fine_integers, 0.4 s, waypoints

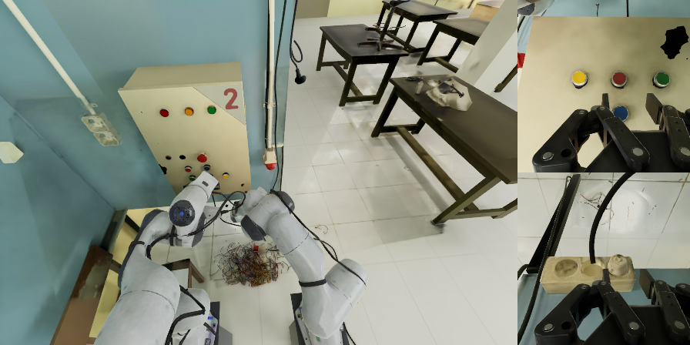R 674 -32 694, 51 0 -86, -1 100 -1, 43. L 451 169 1213, 81 1 -59, -1 100 0, 51. Camera -123 -33 1890, 67 -3 -75, -8 -100 -3
67425,-3176,69427,-98,26070,-56,4318,45118,16913,121291,-64,22045,91,5054

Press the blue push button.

done
